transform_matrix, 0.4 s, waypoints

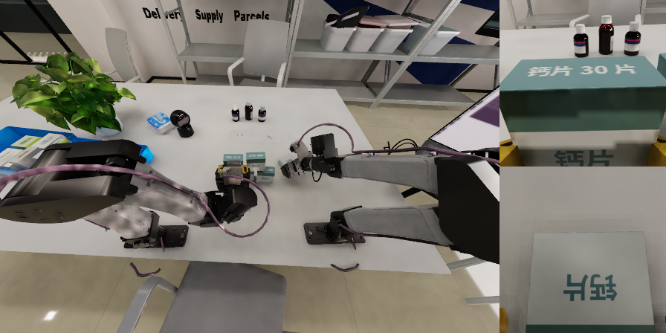R 284 -210 36, 56 34 -75, 52 -85 1, 94. L 210 46 115, 100 1 -9, 1 -100 -2, 64. Camera -89 -3 547, 58 -2 -82, -2 -100 1
right matrix: 0.641 0.520 0.565 0.284 0.395 -0.854 0.339 -0.210 0.658 0.006 -0.753 0.036; gripper: 0.094
left matrix: 0.092 0.009 0.996 0.210 -0.015 -1.000 0.011 0.046 0.996 -0.016 -0.092 0.115; gripper: 0.064

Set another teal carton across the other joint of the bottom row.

right matrix: 0.656 0.497 0.568 0.285 0.381 -0.868 0.319 -0.213 0.651 0.007 -0.759 0.034
left matrix: 0.097 0.001 0.995 0.210 -0.005 -1.000 0.001 0.043 0.995 -0.005 -0.097 0.115; gripper: 0.056
